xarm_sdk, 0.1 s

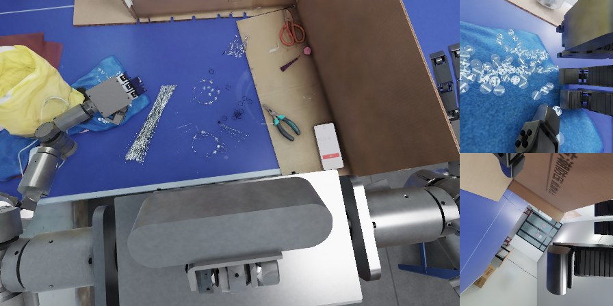R 263 -500 345, 94 0 -34, -34 1 -94, 124, tips -60 -28 152, -103 -170 146, -78 -190 142, -5 -90 64. L 477 313 10, 31 12 -94, 74 -65 16, 15, tips -57 95 115, -56 113 112, -32 136 121, -11 105 32. Camera 65 -2 910, 17 -2 -99, -12 -99 0
right.set_servo_cartesian([263.2, -499.8, 345.0, -109.9, 0.6, -90.0])
right.set_gripper_position(850)
right.move_thumb(-60.3, -28.3, 151.9)
right.move_index(-103.0, -169.7, 145.9)
right.move_middle(-78.5, -190.1, 142.2)
right.move_ring(-5.5, -89.9, 63.8)
left.set_servo_cartesian([477.0, 312.5, 10.2, 170.5, -17.0, 51.5])
left.set_gripper_position(101)
left.move_thumb(-56.9, 94.6, 115.4)
left.move_index(-56.2, 113.0, 112.0)
left.move_middle(-32.0, 136.1, 121.0)
left.move_ring(-11.2, 105.1, 32.3)

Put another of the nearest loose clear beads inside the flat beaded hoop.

right.set_servo_cartesian([263.3, -499.9, 344.7, -110.0, 0.6, -90.0])
right.move_index(-102.8, -169.5, 145.9)
right.move_middle(-78.6, -190.3, 142.1)
left.set_servo_cartesian([477.0, 312.6, 11.8, 170.7, -17.1, 51.7])
left.set_gripper_position(114)
left.move_thumb(-57.0, 94.4, 115.7)
left.move_ring(-11.3, 105.1, 32.3)
